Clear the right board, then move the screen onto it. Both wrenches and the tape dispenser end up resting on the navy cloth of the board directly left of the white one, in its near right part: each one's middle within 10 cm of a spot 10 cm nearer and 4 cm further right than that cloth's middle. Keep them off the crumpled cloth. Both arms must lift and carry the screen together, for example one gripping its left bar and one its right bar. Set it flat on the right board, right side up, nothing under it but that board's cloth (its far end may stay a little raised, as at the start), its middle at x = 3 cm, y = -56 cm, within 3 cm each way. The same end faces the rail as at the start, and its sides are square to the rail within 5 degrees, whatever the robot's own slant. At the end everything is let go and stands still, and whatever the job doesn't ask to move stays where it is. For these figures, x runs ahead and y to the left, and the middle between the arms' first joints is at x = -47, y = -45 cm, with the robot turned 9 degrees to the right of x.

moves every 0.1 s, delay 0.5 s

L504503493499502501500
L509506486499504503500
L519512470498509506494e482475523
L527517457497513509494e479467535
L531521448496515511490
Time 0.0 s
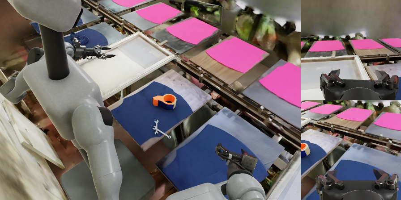C549 R588685351524558578595502469090e483661269 L443686519586529542545495411089e317689432

L532521446496516512493
L534520446498517512489e503468567
L534520447499518512492e509450585
L532522445499520514489
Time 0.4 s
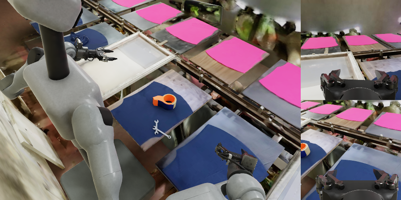C549 R588685351524558578595502469090e483661269 L452691506587539528533496406084e315682443

L531522447500520515492
L530522450502518515487e563453583
L532525447503519516491e583451580
L535531440505521518486e608443582
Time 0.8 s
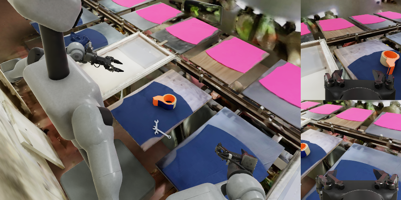C549 R588685351524558578595502469090e483661269 L466700484583556505509496400071e319669468

L538539433508524522490e639423584
L540546427512526525487e663420577
L541553425516528527491e683411565
L539559429521529528488e696402545
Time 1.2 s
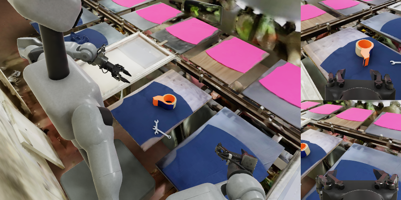C549 R588685351524558578595502469090e483661269 L475703468577563490492494401059e333659492

L536562439526527527492e696398519
L534558453527524523489e678404489
L536544465522519516492e640427463
L533523475512511508491
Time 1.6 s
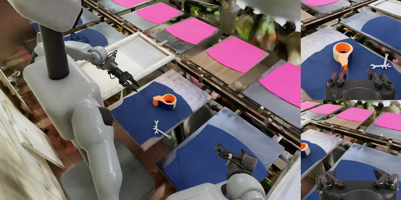C549 R588685351524558578595502469090e483661269 L491707441567568469472485405042e372650505

L525515475506507505494
L517509481503504503495e537481472
L511506489502503502500e525479478
L506503499
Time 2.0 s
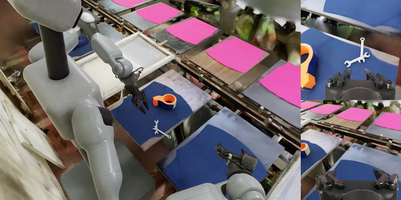C549 R588685351524558578595502469090e483661269 L502724419539588473447497415031e417632507

L502501501
hold
hold
hold
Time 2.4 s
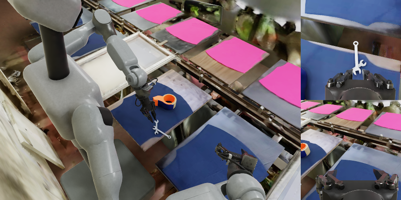C549 R588685351524558578595502469090e483661269 L509728411532591475441498419024e438623495

L504507496500499500500
L509514493
L516528487500497500500e524509479
L524538483500496500500e530517472
L518533488
L513524494501497500500
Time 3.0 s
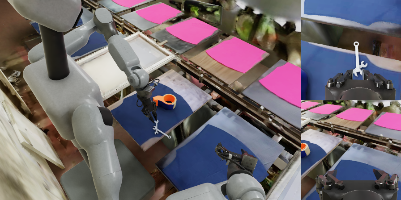C549 R588685351524558578595502469090e483661269 L511729410532592476441499419024e442622491

L508513497
L502508497
L501503500500500500476
L500502500500500500476
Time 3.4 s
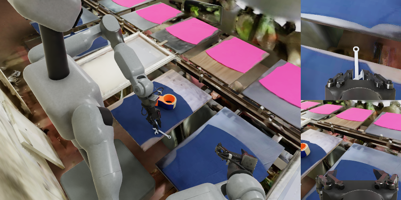C549 R588685351524558578595502469090e483661269 L518742404532592476444498417024e449627485

L499501499500501500487
L499501499500501500492
L499501500500500500492
L499501500500500500492
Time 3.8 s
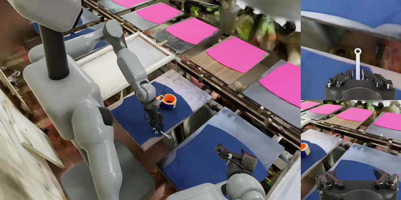C549 R588685351524558578595502469090e483661269 L520745404533592477446499416014e452631482

L499492500
L499483500
L502463500
L502449500
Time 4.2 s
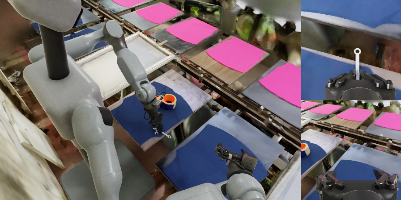C549 R588685351524558578595502469090e483661269 L520745403533592477445499416009e451629483

L504456499
L502470499
L500486500e499480496
L502494500e501485495
hold
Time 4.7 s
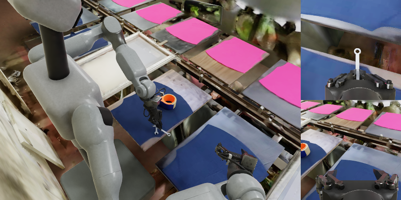C549 R588685351524558578595502469090e483661269 L519733404532592477445498416009e450624484

hold
hold
hold
hold
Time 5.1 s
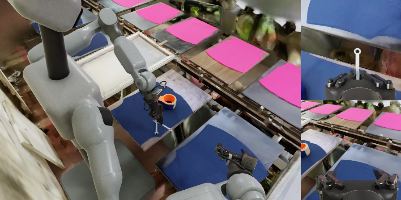C549 R588685351524558578595502469090e483661269 L520725404533592477445499416009e448617484

hold
L494499506
L488498513500499500492
L475497531
L465497542500498500492e463480528
L457497549500497500492e454476530
L454496549500498500492
L453496550500498501492
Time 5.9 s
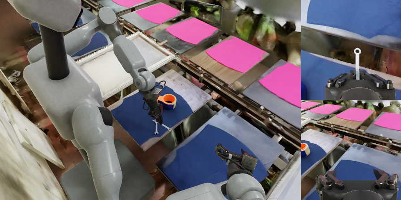C549 R588685351524558578595502469090e483661269 L516725408533592477446499416009e443613488

L454497550500498501492
L454497550500498500492e438482517
L454497550500497500492e436482512
L454496550
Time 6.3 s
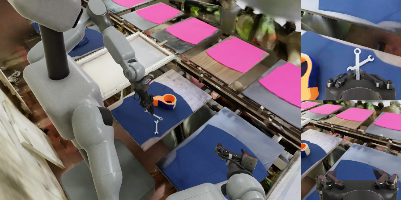C549 R588685351524558578595502469090e483661269 L502723425535591478448499414009e428607497

L455497550499497500492
L455497550499497500492
L456498551500497500492e434495493
L457498551500496500492e437496488
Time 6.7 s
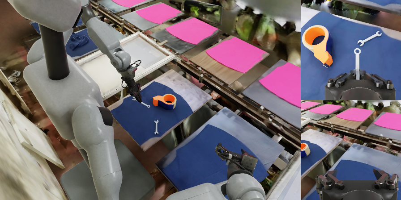C549 R588685351524558578595502469090e483661269 L484721447535591479451499413009e402602506

L456498552500496500492
L457498553500496500492
L459497553500496500492
L459498553500496499492
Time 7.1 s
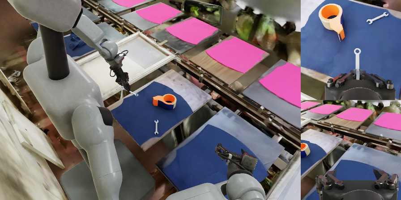C549 R588685351524558578595502469090e483661269 L466720467536591479453499412009e372601507

L459499554500496499492
L458500554500495500492
L459500557500496502492
L475501535500498502492
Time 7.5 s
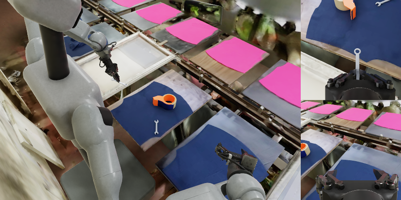C549 R588685351524558578595502469090e483661269 L447719488536591480456498410009e349602500

L492500516
hold
hold
hold
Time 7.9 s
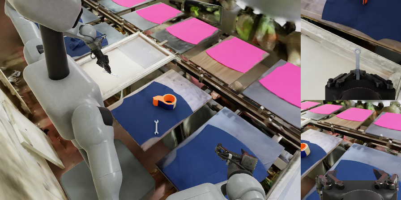C549 R588685351524558578595502469090e483661269 L430719511537591481460497409009e336603494

L496500509500497500492
L493500518500496500492
L486499538500492500492
L479499553501488499492
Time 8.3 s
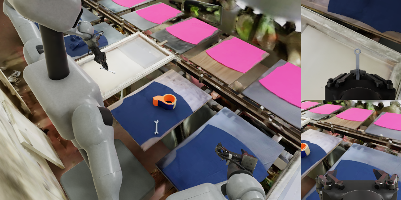C549 R588685351524558578595502469090e483661269 L429719513536591481460497408009e336603494

L474498564502485499492
L472498565501484498492
L470499566502483498492
L469499565502483498492
L466500562501482499492
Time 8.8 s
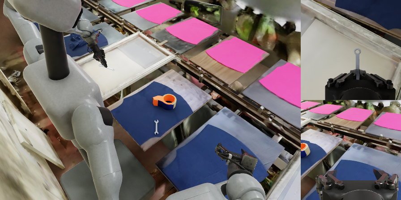C549 R588685351524558578595502469090e483661269 L424718526537591484469495405009e334606494

L464501562500482500492
L461501560500481500492
L458502559501479499492
L454504555501476499492e497525502
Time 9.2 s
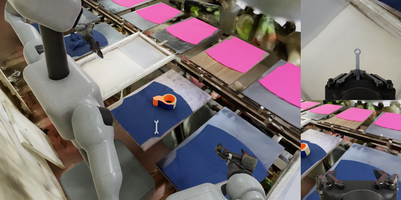C549 R588685351524558578595502469090e483661269 L412718552541591493491497400009e332613495

L449506552501474500492e498522502
L446506544501474499492
L441507540501473500492
L438511534500477500492
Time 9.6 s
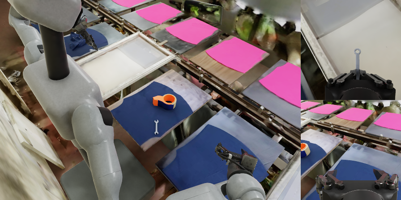C549 R588685351524558578595502469090e483661269 L398718576543590505518497402009e333619497

L436511531501481500492
L435518531501480502492e519507514
L437527529501479502492
L458542518500488503492
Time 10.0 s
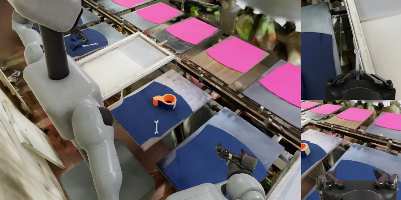C549 R588685351524558578595502469090e483661269 L376720595538590521553497416009e334625498

L477533505500497504492
L489538500499500503492
L493527502
L492522498499501503492
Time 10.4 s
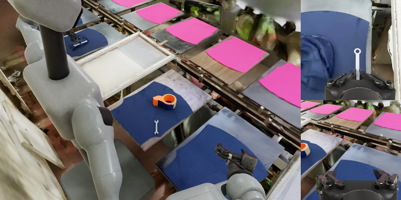C549 R588685351524558578595502469090e483661269 L352729609532589533576496436009e341631503

L494511501
L497508501e500508499
L499505500e498503499
L499502500501499500516e498498499
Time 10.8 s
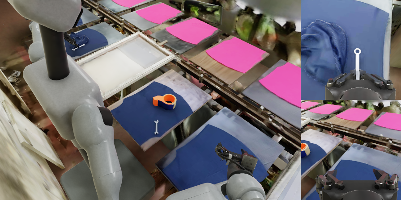C549 R588685351524558578595502469090e483661269 L349742609530590533577497436009e350640507

L499501500500499500516
L499502498499499500513
L497502499
L498502498
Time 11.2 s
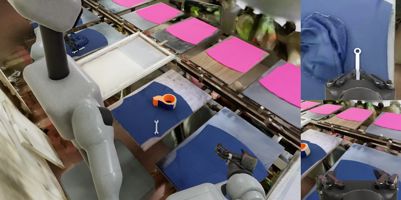C549 R588685351524558578595502469090e483661269 L348744610530590533577498436010e352645508

L498502497
L498502498
L498502498
L498502499
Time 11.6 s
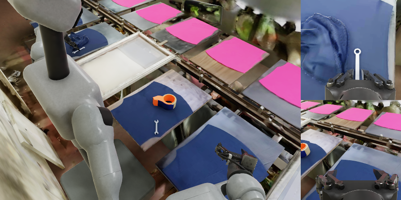C549 R588685351524558578595502469090e483661269 L348744610530589534577498437023e352644508

L499502499
L499502499
L499502499
L500502499
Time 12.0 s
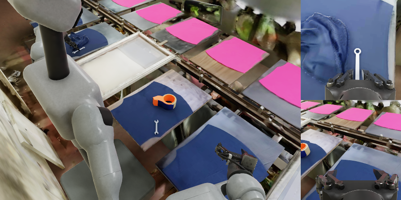C549 R588685351524558578595502469090e483661269 L348744610530589534578498437023e352644508

L500502498
L500502498
L500502498
L500502499
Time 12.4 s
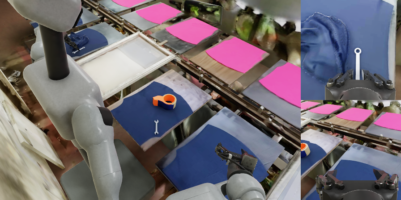C549 R588685351524558578595502469090e483661269 L348744610530589534578498437023e352645508

L500502499
L499502498
L500502498
L500502498
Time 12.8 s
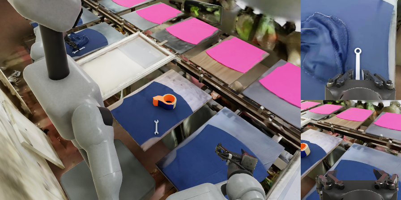C549 R588685351524558578595502469090e483661269 L348744610529589534578498437023e352644508

L500502498
L500502499
L500492498
L499482498
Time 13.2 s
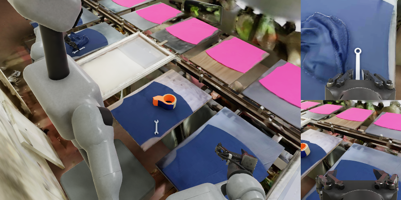C549 R588685351524558578595502469090e483661269 L348744610529589534578498437023e352644508

L508460495
L515445490
L539449472501512496500e429493455
L558456457501524495500e431531448
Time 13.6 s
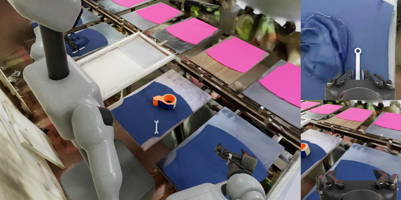C549 R588685351524558578595502469090e483661269 L347744609528590533577499437023e349641507

L574464449502529495500e442551449
L582466446504531495500e457551455
L583469443505531496500e469540463
L576473446505529496500e480521474
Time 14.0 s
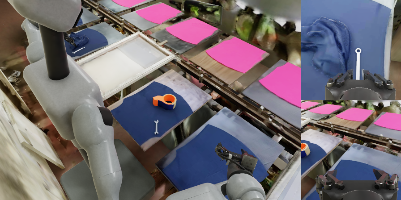C549 R588685351524558578595502469090e483661269 L346731604526592530576500435023e337634500

L563483448502525497500
L552492448500522499500
L550493449501522500500
L550493449501523500500e498487500
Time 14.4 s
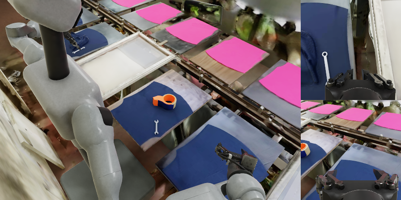C549 R588685351524558578595502469090e483661269 L368724582537591518549497413023e321642487

L550494448501523499500e500483504
L549495448501523500500
L549495448500522500500
L550495448501522500500
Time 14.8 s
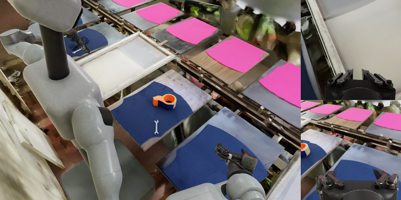C549 R588685351524558578595502469090e483661269 L391720561542591505517498401023e317646481

L549497447501522500500
L549498446500521500500e519484522
L548499447500520500500
L548499448501519500500
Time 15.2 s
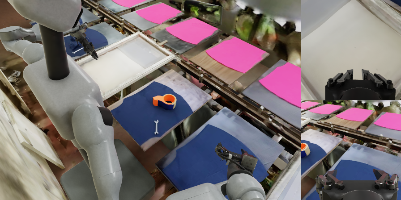C549 R588685351524558578595502469090e483661269 L410718539541591492485498401023e318641484

L548499448501518499500
L547500447500518500500
L546501448500518500500
L546501449501518500500e550500527
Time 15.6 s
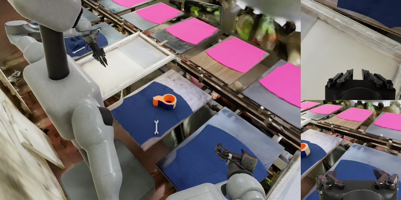C549 R588685351524558578595502469090e483661269 L432718515536591479454498411023e328635494

L546502449501518500500e555505524
L548501447500518499500
L548501449500518499500
L548501451501518499500
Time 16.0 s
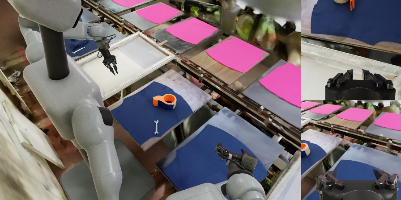C549 R588685351524558578595502469090e483661269 L449718496530591471435498424023e343632504

L549502452501517499500
L548502451501516499500
L549504452501516499500e574510493
L549506452500517499500e574512486
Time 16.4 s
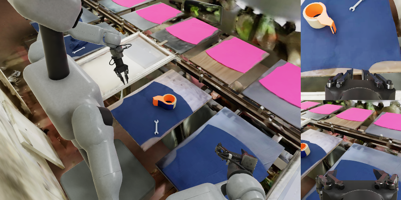C549 R588685351524558578595502469090e483661269 L468720473521591465417497444023e368632512

L549509452500517500500
L549510455501517499500
L542510462501514499500
L535511470501511500500
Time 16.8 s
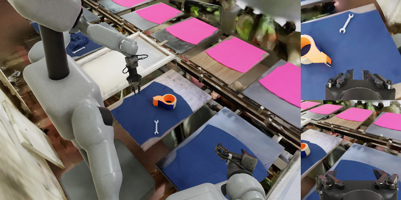C549 R588685351524558578595502469090e483661269 L487722452511592462406498467023e399633512

L524508481500508500500
L516505489500505499500e517511487
L509502499e506508495
L504498498
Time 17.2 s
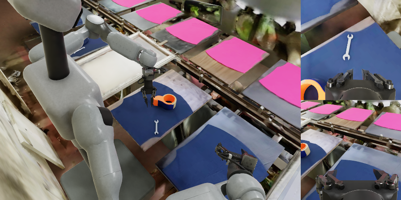C549 R588685351524558578595502469090e483661269 L506727430501592460400498493023e428637502

L503497501
L503497501
L503497501
L502497500
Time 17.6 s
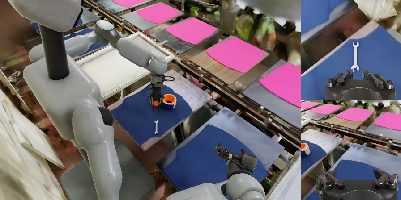C549 R588685351524558578595502469090e483661269 L511729426498592460400498500023e437640496

L502498500
hold
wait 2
L500506494
L500513488
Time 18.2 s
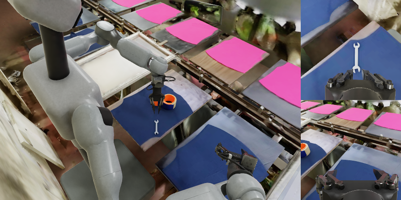C549 R588685351524558578595502469090e483661269 L512729426498592460400498500023e438640496

L499528477
L498539470500499501500
L496534474
L497525484e504524490
L500514494e500518495
L498507495
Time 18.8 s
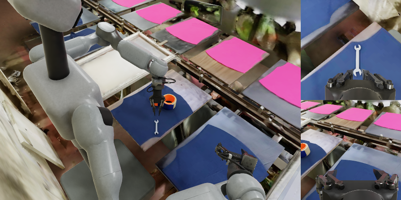C549 R588685351524558578595502469090e483661269 L513736419500592460400499500023e440645493

L500502499500500500476
L500502500501500500476
L500502500501500500487
L500502500500500500492
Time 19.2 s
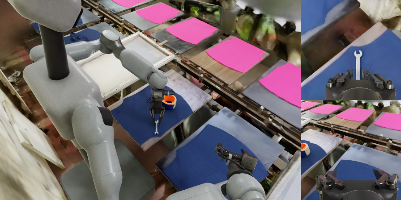C549 R588685351524558578595502469090e483661269 L512744413499592460400498499023e442651490

L499502501500499500492
L499501501500499500492
L499492501
L499484501
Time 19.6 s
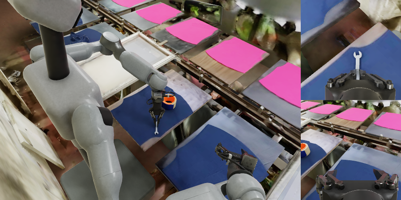C549 R588685351524558578595502469090e483661269 L512745412499592460400499499008e442652490

L501464500
L501449499
L502456499
L501471500e499490503
L499487500e499499501
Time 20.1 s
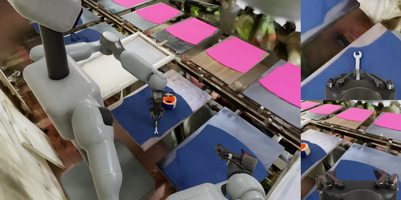C549 R588685351524558578595502469090e483661269 L512742413499592460400498499008e442650490

L501495500
hold
hold
hold
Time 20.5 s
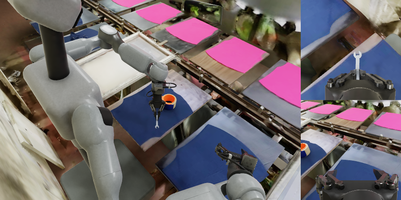C549 R588685351524558578595502469090e483661269 L512726413499592460400498499008e442644492

L493498506500498500492
L487498513500496500492
L473497527500491500492
L461495537500488500492
L453494543500487500492
L452493541499487500492
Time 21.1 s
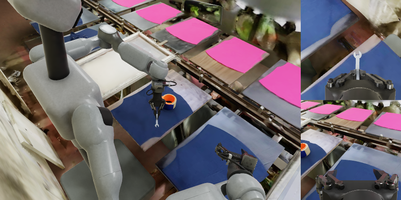C549 R588685351524558578595502469090e483661269 L510725415500592461400498497008e436644496

L451493543499487500492
L452494543500488499492
L452494543500488499492
L452494544500487500492
